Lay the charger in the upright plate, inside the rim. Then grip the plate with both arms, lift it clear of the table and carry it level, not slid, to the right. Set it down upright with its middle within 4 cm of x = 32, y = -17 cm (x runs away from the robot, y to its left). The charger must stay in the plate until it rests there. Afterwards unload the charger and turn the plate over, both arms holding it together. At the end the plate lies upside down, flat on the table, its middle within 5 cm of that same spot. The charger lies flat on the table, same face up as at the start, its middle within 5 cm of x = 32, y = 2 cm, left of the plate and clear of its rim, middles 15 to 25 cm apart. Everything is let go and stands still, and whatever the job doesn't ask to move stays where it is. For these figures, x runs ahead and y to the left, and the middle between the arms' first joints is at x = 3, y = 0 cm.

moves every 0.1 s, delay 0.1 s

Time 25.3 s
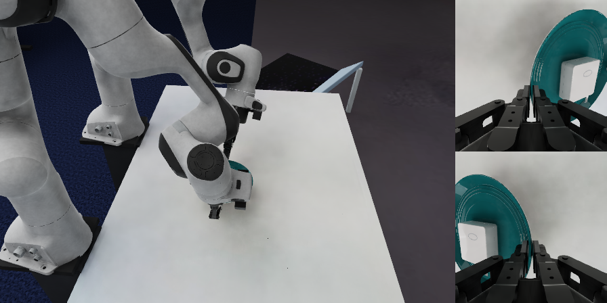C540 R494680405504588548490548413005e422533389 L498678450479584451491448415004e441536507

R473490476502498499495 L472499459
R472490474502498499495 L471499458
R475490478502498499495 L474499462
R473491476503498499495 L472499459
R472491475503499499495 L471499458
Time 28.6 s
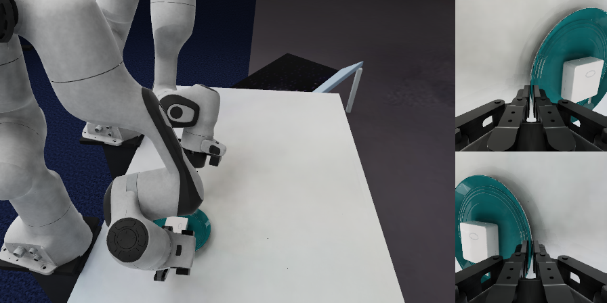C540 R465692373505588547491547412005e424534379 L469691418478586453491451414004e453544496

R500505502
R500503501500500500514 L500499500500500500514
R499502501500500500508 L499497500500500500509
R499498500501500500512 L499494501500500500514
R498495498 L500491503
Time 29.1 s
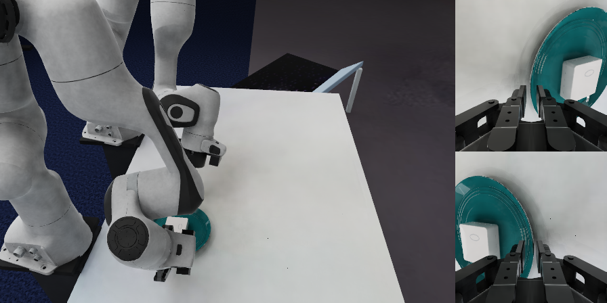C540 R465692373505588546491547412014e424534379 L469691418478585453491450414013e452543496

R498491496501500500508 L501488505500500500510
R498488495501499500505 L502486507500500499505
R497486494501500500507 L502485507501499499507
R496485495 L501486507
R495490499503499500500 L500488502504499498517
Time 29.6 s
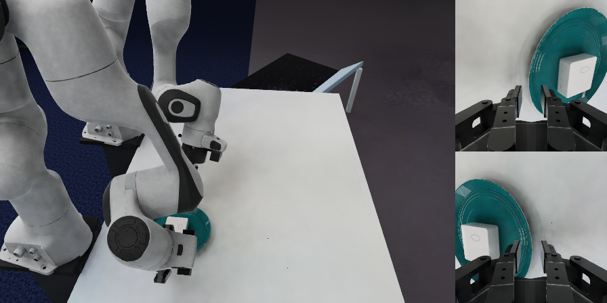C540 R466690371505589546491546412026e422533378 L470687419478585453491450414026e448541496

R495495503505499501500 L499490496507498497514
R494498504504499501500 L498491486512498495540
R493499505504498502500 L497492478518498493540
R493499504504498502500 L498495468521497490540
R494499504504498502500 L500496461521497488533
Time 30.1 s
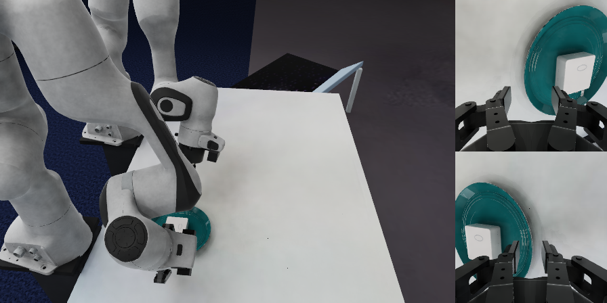C540 R467689371506588547491547412026e420532377 L468685416480592466490463407056e440538490

R494499504504498501500 L503496465515496489524
R494499503504498501500 L504499465513496490515
R495499501503499501500 L505502468512496491506
R496500500 L506504470513496492500
R498500500 L504504475509497495500
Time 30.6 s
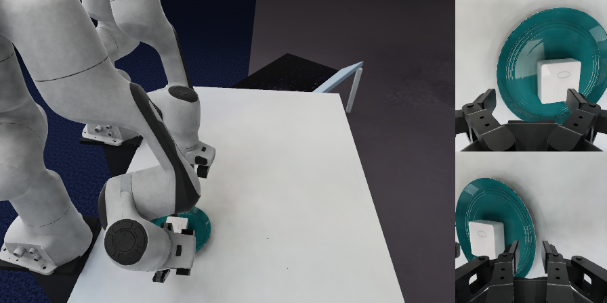C540 R465688371504587549492550414026e420532377 L467683406492599485489484402080e433538479

L503506475508498496500
L503509478507498496500
L504510479507498496500
L503510479506498497500
L502510480506499497500
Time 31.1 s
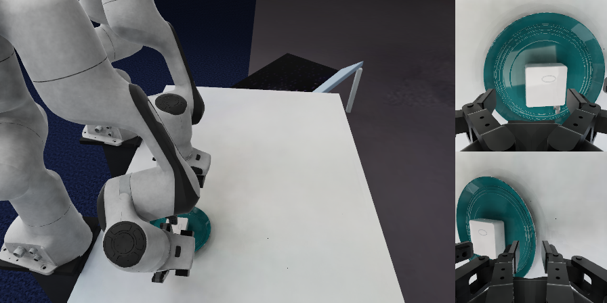C540 R465688372504587550491550414026e419532377 L467683400496600493490493401080e430539475

L503509481506499497500
L503509481506499496500
L503509481505499496500
L503509484504499497500
L503509487502500498500
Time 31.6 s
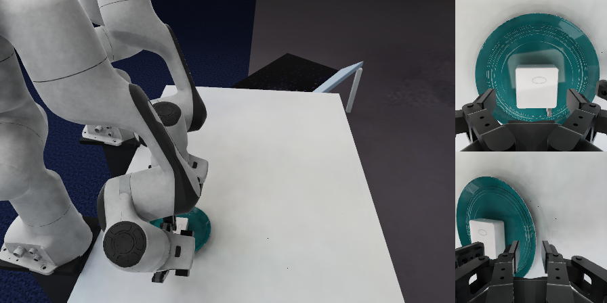C540 R465688372504587550491550414026e419532377 L467683397498600499491499400080e430540471

L504509490
L504508491
L504508491
L503507491
L502507492
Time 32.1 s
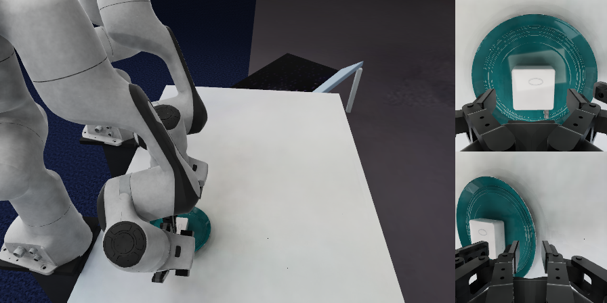C540 R465688372504587550492550414026e420532377 L468684396499600500491500400080e430541470

L501506494
L501503496
L501501498
hold
hold
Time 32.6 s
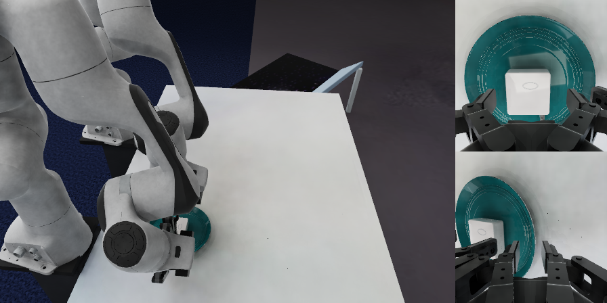C540 R465688371504587550492550414026e420532377 L468686394500600501491500400080e431543468

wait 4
L499500500
L498500501
L495503503
L493506504499499499500
L493514504
L493521505
L493524504
L494525504
L495519503500501500460
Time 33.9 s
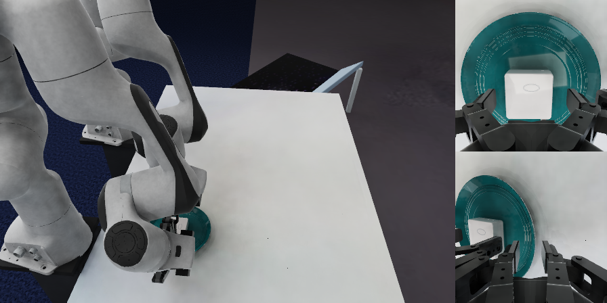C540 R465689372504587549492549413026e420532377 L467690395500600500492501400080e432544466

L496512502499501500460
L497505501499500500460
L498502500499500500460
L499501501499500500460
L498501501499500500460
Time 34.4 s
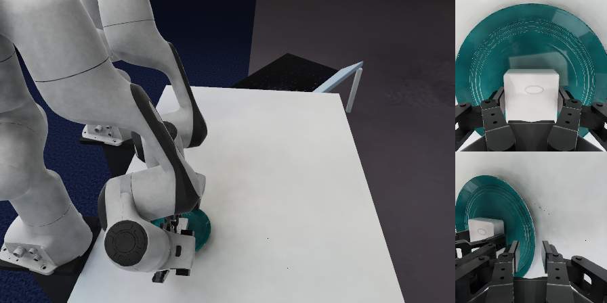C540 R465689372504587549492549413026e420532377 L466693395500600501492501400054e433546464

L499501501499500500460
L498501501499500500460
L498501502
L498501502
L498501503
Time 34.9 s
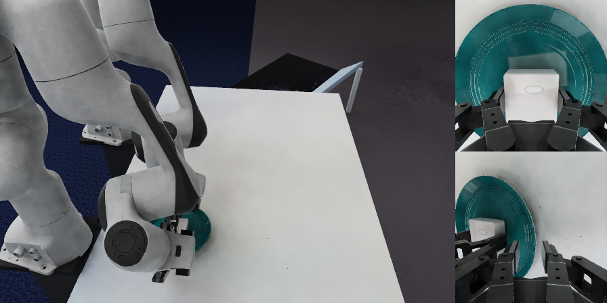C540 R465689372504587550492550414026e420532377 L467693395501600500492500400054e433545465

L498501503
L498497503
L498492503
L499482508
L500472514
L502468528
L504466542
L504470546
L504477553
L504483555
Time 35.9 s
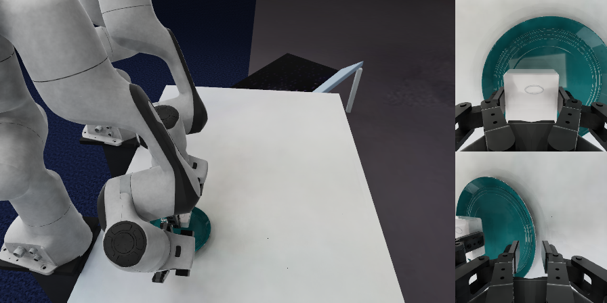C540 R465688372505587550492550414026e420532377 L469686404502600499493499400054e430540472

L503487557
L504491558
L504493557
L504494556
L502494541
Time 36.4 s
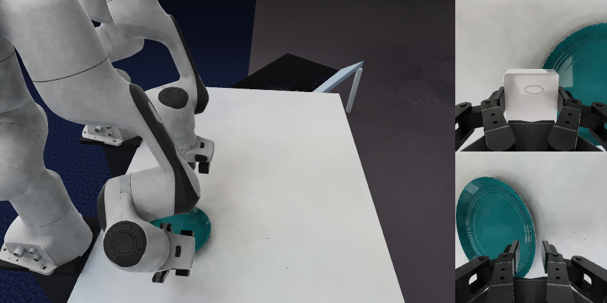C540 R465688372505587550492550414026e420532377 L472686423501600501493501400054e428536480

L502496540
L503499541
L503500541
L503503541
L503504536
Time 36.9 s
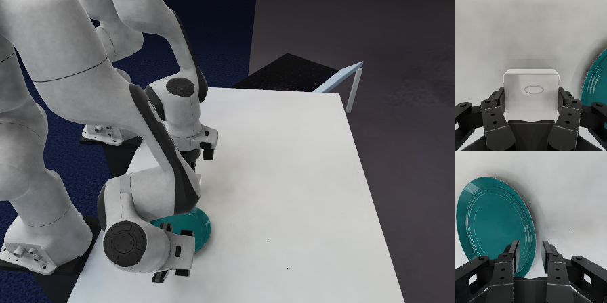C540 R465688372505587550492550414026e420532377 L474688436501600501493501400054e428534484

L502504530
L501504525
L501503519
L500504513
L500506508
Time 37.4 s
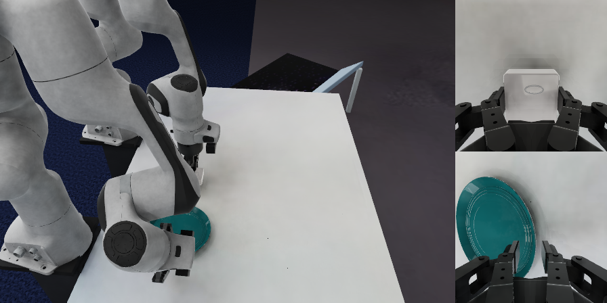C540 R465688372505587550492550414026e420532377 L475690444501600500493500400054e430534486

L500507506
L500509505
L500510505
L501510504
L501509504
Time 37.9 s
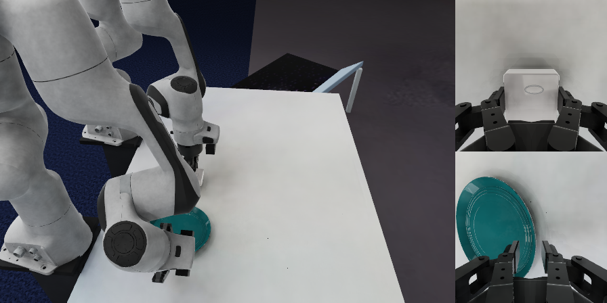C540 R465688372505587550492550414026e420532377 L474693445501600500493500400054e431535484

L501506504
L502504503
L502502503
L503501502
L503501502
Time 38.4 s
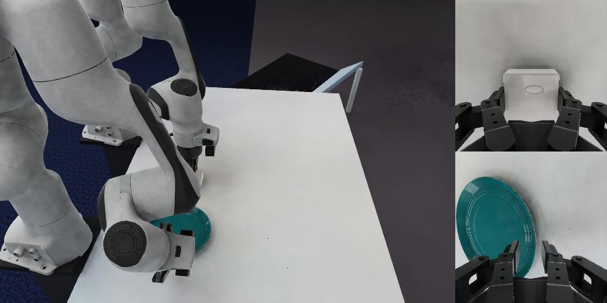C540 R465688372504587550492550414026e420532377 L474694445501600500493500400054e433536483

L503501502
L503501502
L502500501
hold
hold
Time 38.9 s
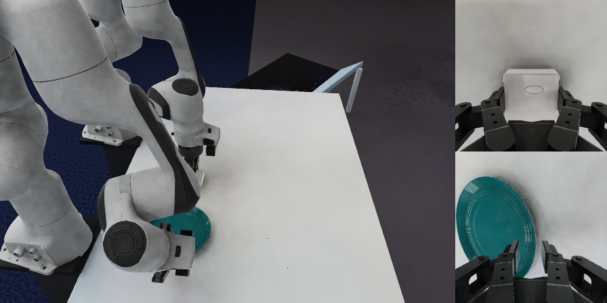C540 R465688372504587550492550414026e420532377 L475694446500600500492500400054e433536483

hold
hold
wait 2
L499500500500500500522
L499500500500500500522
L499500500500500500522
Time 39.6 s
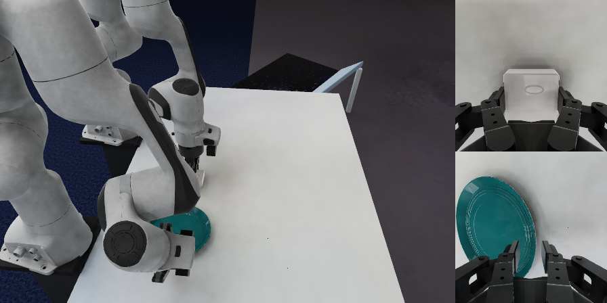C540 R465688372504587550492550414026e420532377 L475694445500600500492500400060e433536483

L500500500500500500516
L500500501500500500507
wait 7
R500502501 L499496500
R501503502 L499491500
R501504503 L499483497499500500500
R501506504 L498474494497500500500
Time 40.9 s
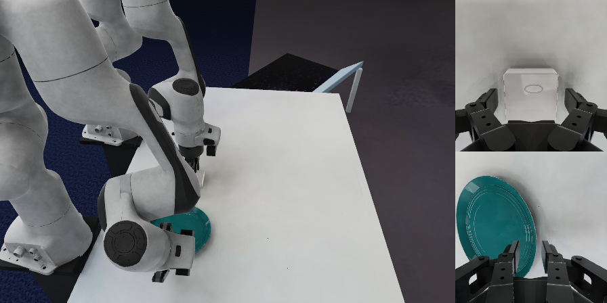C540 R465688372504587550492550414026e420532377 L475694445501600499492499400076e432536484

R501507504 L496470485492500501500
R502507503 L493469479487500502500
R501508502 L490475471483501502500
R502508501 L489482466480502503500
R502508500 L490490461477502502460
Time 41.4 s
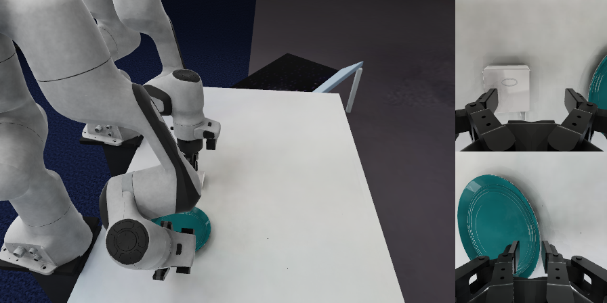C540 R465689374504586550491550414026e421532377 L473686436499599483493483402076e428534486

R502507499 L493495454474502502460
R503507499 L497498462479501501461e520508494
R503507498 L497504459479501502470e529511493
R503507498 L498507459480501502480
R503507498 L499509462482501503489
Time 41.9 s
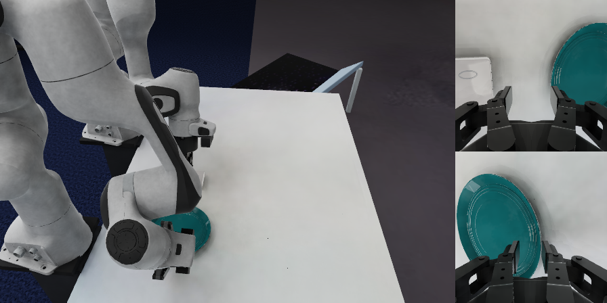C540 R465690374504586550491551414026e422533378 L470685425498592461493461408035e430535486

R503505498 L502507470487501502500
R504504499 L504510478491501502500
R504504499 L504511483495501501500
R504503499 L503510487496501501500
R504503499499499500495 L502510489497500501494
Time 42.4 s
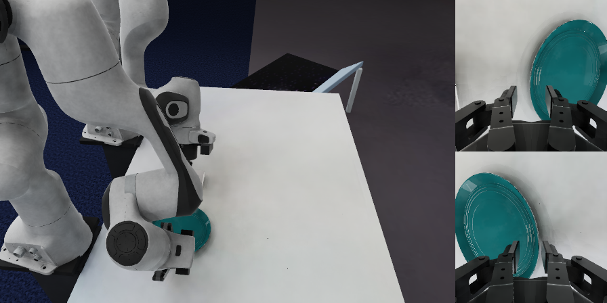C540 R465691374504586550491550414026e424533378 L469688419496587452493452413034e437538484

R504504499499499500495 L503510491498500500494
R504503499 L504508492
R504504499 L505508493499500500495
R503504499 L504508493499500500495
R503504499 L504508494500500500492
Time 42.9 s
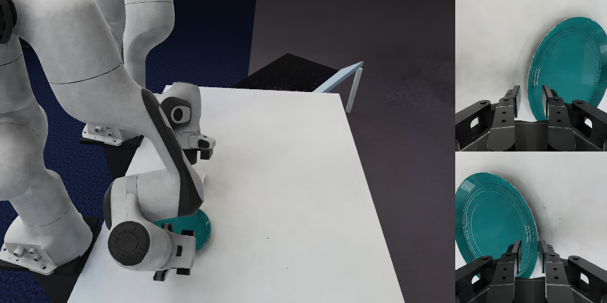C540 R465692374503587550491550414021e425534379 L469690417496587450493450414023e441540483

R503504499 L504508495
R504503499 L504506496
R504502499 L504504496
R504502499 L503503497
R504502499 L503502497
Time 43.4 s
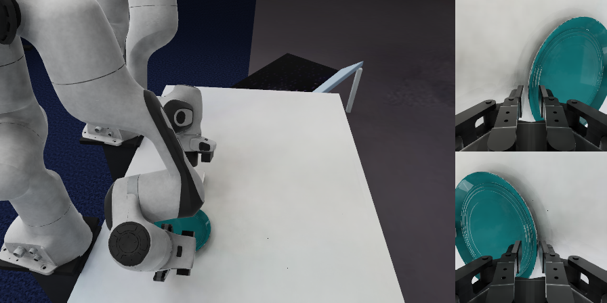C540 R465692374503587550491550414021e426534379 L469692416495586450494450414018e443541482

R503502499 L503502497
R502501500 L503502497
L502501498
hold
hold
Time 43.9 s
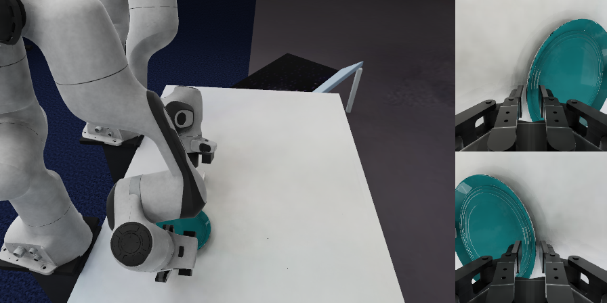C540 R466693374503587549492549413021e426535380 L470692415496587450493450414018e443542481

hold
hold
R500500501500500500479 L500500499500500500482
R500501502500500500479 L500501497500500500482
R500501502500500500482 L500501497500500500485
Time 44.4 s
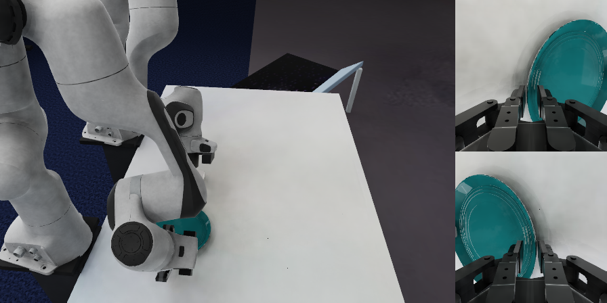C540 R466693374503587549492549413010e427535380 L470693416496587451493451413008e443542481

R500500503500500500490 L498500494498500500492
R501494504501501500494 L498494493498500500492
R501489505501501500494 L498489492498501500492
R501476505507501499494 L498476492493501501492
R501463505513501499494 L497463492487501502492
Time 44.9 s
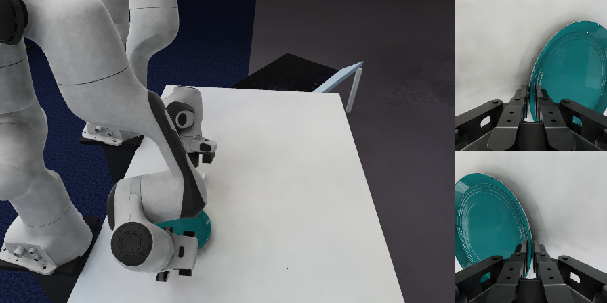C540 R466693374503587549493549413005e425534379 L471693416497587451493451413008e442541482

R501451505520501498494 L497451492479501503492
R500444506526502497495 L497441493473501503492
R500445507525503505495 L496438494475500510492
R499447509522503514495 L494440495479500517492
R499452510519502521495 L492445497484500523492
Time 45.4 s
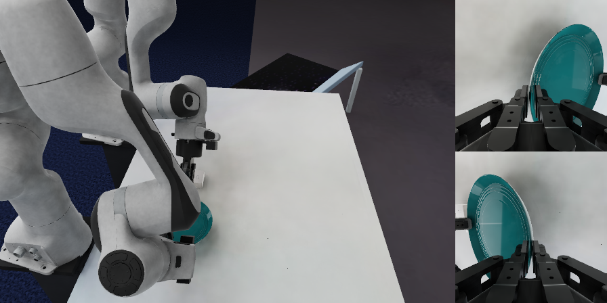C540 R466679372503574567490567427005e419532373 L473680415493573432498432427008e436536489

R499454512517501525495 L490451498487500528492
R497458511517502527495 L488455497489499530492
R495462509516502529494 L486458495490499532492
R494467506516503529494 L485460493490499533492
R494470504515503530494 L486461490490498533492
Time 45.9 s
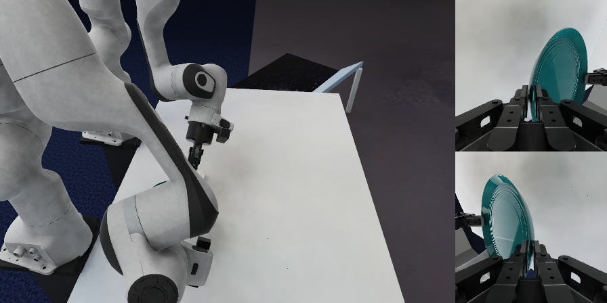C540 R468666373487559579467573440006e423534372 L474668417476560423523427436008e432533495

R494472504515504530494 L487463489490498533492
R495473503514504531494 L487465489491498534492
R495475503514505531494 L488469489491498534491
R495477503513505531493 L489471489491497535491
R496480504513506531493 L490473489492497535491
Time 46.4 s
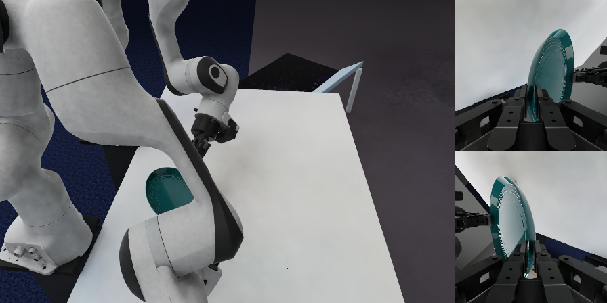C540 R468658372476541588440565453007e434539371 L474660417465542416551434445009e436534498

R497482504513506531493 L491475490492497535491
R498483505512507531493 L491477490493496535491
R500484505512508531493 L492478491493496535491
R501486505511509531493 L492480491494496535490
R502487504511510530493 L493480490494495535490
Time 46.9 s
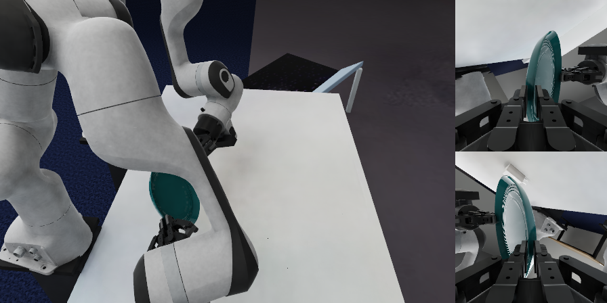C540 R467655372472523593418544465007e444547369 L473657416461525411576454454010e443538500

R502489504510510530493 L494482490494494535490
R502490503509510530493 L494482489495494535490
R502491503509510531492 L494483489495493535490
R502491503508510531492 L494483489496493535490
R502491504508509531492 L494483489496494535490
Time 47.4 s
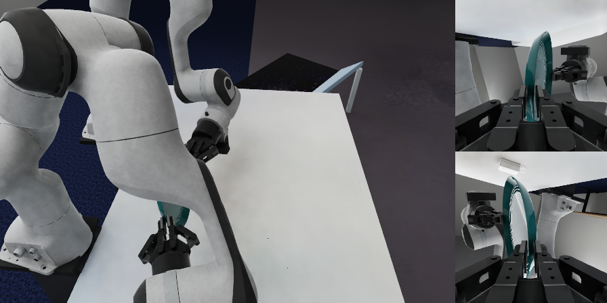C540 R467655371478508597404515477008e451554366 L474657416465512407591483463011e451542501

R502491504507509531492 L493483490496494535490
R503491504507508531492 L492482490497495535490
R503491504506508531492 L491482491497495535490
R503492504505507531492 L490481491498496535490
R502492504505506531492 L489481491498497536490
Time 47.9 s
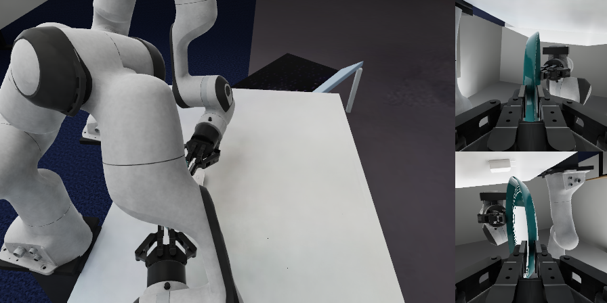C540 R467655371486498599403481486008e455559363 L475658416472503404595517473011e456545503

R501492504505504531492 L488480490497499536490
R501493504505503531492 L488479490496500536490
R501494504506502531492 L489479490496501536490
R500494504506502532492 L490479490496501536490
R500495504506501532492 L491478490496501536490
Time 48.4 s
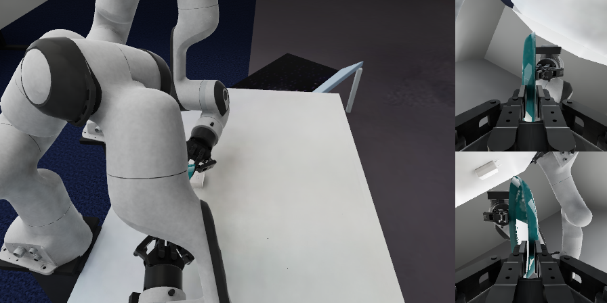C540 R468655370492491599416448488008e458562362 L474659416476498403583552478012e459548504

R499495504505501532492 L491478490495500535490
R499495504505501532492 L492477490495500535490
R498495505505501532492 L492476490495500535490e503503499
R497495505506501532492 L493476491495500535490
R497496506506501532492 L493476491495500535490
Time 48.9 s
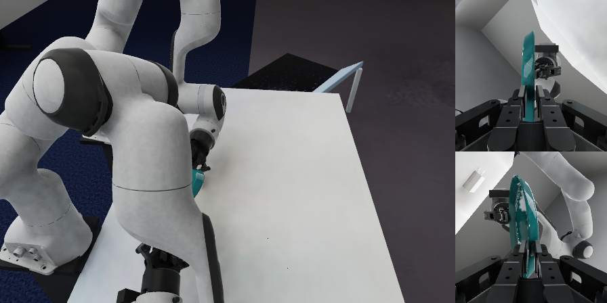C540 R468655370497486599439421487008e460566362 L473660415480492402559579482012e462550504

R495496506505500532492 L493477491495500534490
R494496507505500532492 L493477491495501534490
R493496507505500532492 L493477492495501534490
R493495508505500532492 L494477492496501534490
R492495509505499532492 L494476493496500534490
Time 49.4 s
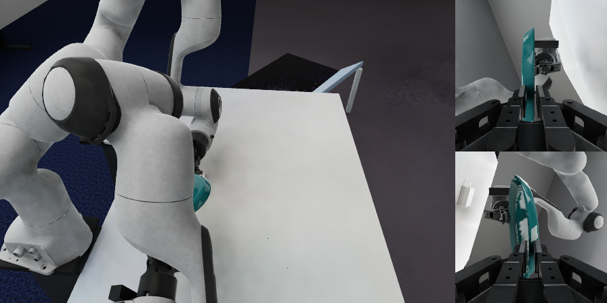C540 R469656369505482598471406484008e462570361 L472660415486488402527595485012e463552505

R492494510505499533492 L494476493496500534490
R492494510504498524492 L494476493495501526490
R492493510503498516492 L494476493494501517490
R492493510502498509492 L495476493494501511490
R492492510502498506492 L496476493493501508490
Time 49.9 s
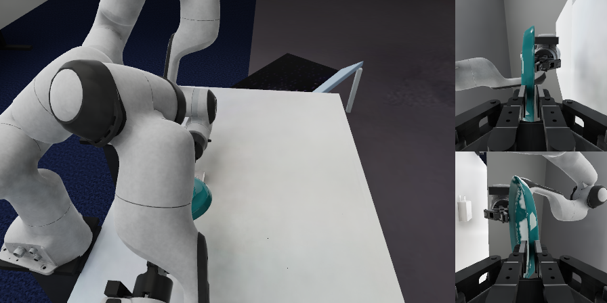C540 R469656369510481598494402482008e463571362 L471660415491487401503599487011e463552505

R492492510502498505492 L496476493493501507490
R492492511502499504492 L496476493493501506490
R492493511502499504492 L496476493493501506490
R492493511502499504492 L496476493493502506490
R492493510502498504492 L496476493493502506490
R493493510502498504492 L496476493493502505490
R493493510502498504492 L496476493493502505490
R493488512500498504518 L496477495493502505490
R493483513498498504518 L496477496493502505490
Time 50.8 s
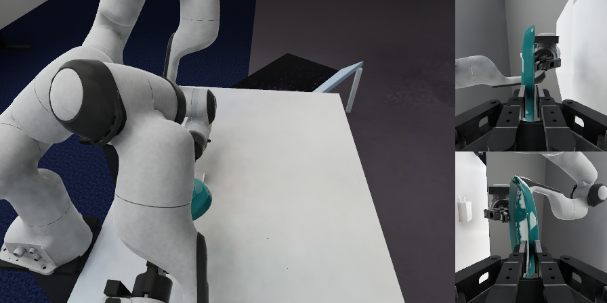C540 R469656369510481598495402482009e463571363 L471660415491487401502599487011e463552505

R493484516496498505517 L496478496493502505490
R495484518495499504509 L496481497494502505490
R496486517492500504500 L496483498495502505491
R497487515490501504500 L496484498495502505491
R497488513485502504500 L496486498495502505491
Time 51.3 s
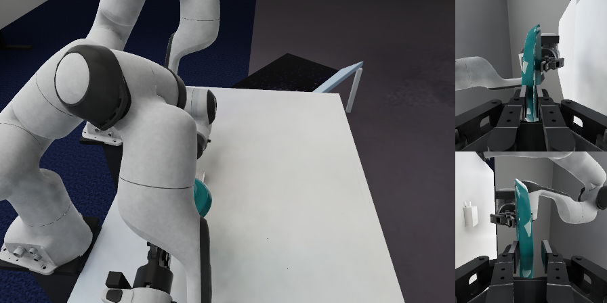C540 R468657373508490599497401490026e462566370 L471659414491486401502599485009e463552505

R497488511482502504500 L496487498495502505491
R497487512480502504500 L496483497496502505517
R496486512479503504500 L495479495497502505517
R496487513479503504507 L495481493499502505517
R496489514479504504507 L493483491501502504509
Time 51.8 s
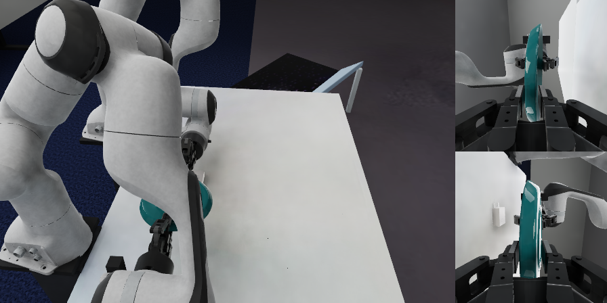C540 R469658374506519598500402519028e453554380 L472659414492485401501599485026e463552504

R495492515481504503509 L492487490505503503500
R494495516483504503500 L491491491508503503500
R492501517486503503508 L489496491515503502500
R490506516487503504500 L487500491520503502500
R489515516488502504508 L485504492523504501500
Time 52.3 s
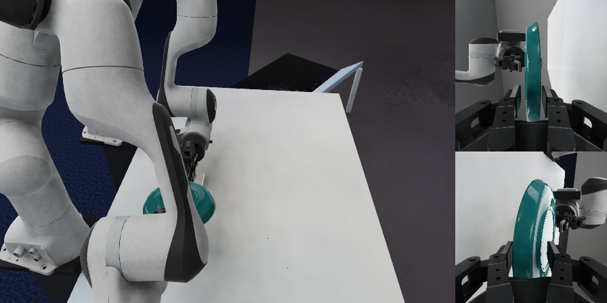C540 R471660375508546588501411546041e437540390 L474663411494499400502600499026e459548502

R488521515488502505505 L484506492525504501500
R488529515489502505508 L484511493525503501509
R489535514490503505500 L485516494525502501509
R489539513492503505508 L485520493525502501513
R489541511492503505500 L487523493525502501506
